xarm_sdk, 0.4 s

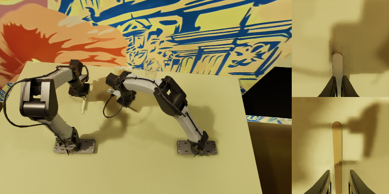R 236 54 31, -1 -1 -100, 87 -49 0, 22. L 280 308 43, 4 0 -100, 1 -100 0, 8. Camera -192 -32 925, 47 -2 -88, 1 -100 2
right.set_servo_cartesian([236.4, 54.0, 31.4, -180.0, 0.9, 60.6])
right.set_gripper_position(193)
left.set_servo_cartesian([279.8, 308.5, 42.7, -179.8, -2.2, 0.3])
left.set_gripper_position(73)

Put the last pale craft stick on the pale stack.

right.set_servo_cartesian([234.0, 54.1, 15.2, -180.3, 1.7, 61.0])
right.set_gripper_position(200)
left.set_servo_cartesian([265.1, 311.9, 23.2, -179.4, 1.2, -0.3])
left.set_gripper_position(50)
